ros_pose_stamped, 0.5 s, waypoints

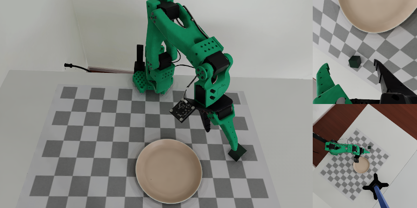R 171 128 70, 22 17 -96, -81 -52 -28, 67. Camera 415 -10 469, -61 4 -79, -3 100 7
pose: {position: {x: 0.1714, y: 0.1285, z: 0.0704}, orientation: {x: -0.869, y: 0.474, z: -0.056, w: 0.130}}
gripper: {position: 0.0672}

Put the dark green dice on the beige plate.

pose: {position: {x: 0.1768, y: 0.1815, z: 0.0682}, orientation: {x: -0.904, y: 0.424, z: -0.015, w: 0.051}}
gripper: {position: 0.0481}
